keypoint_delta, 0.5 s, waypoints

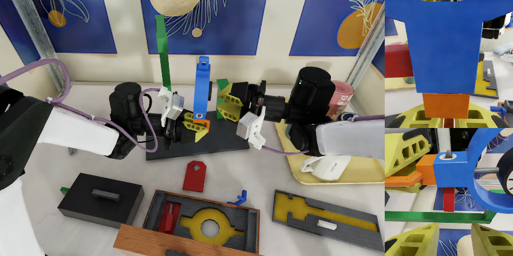R 62 355 437, -96 0 26, 0 -100 -2, 27. L 23 416 407, 100 5 -6, -6 7 -100, 8. Camera 606, -1 71 70, 100 1 0

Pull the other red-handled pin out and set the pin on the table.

R476510511497499495500490498 L500500500500499508500500492
